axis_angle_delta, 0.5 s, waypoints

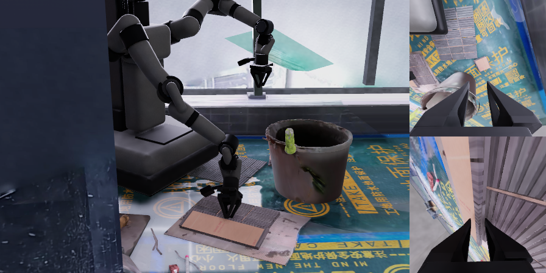R 493 -185 42, 28 -61 -75, -7 76 -64, 28. L 303 405 361, 0 -1 -100, 1 100 -1, 35. Camera 1237 -1472 878, -51 79 -34, 84 55 0

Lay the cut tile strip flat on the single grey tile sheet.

right position: -0.2 0.1 -0.7; rotation: 0.73 0.59 0.35 1.1; gripper: 3.0
left position: 0.0 0.0 0.0; gripper: 3.4
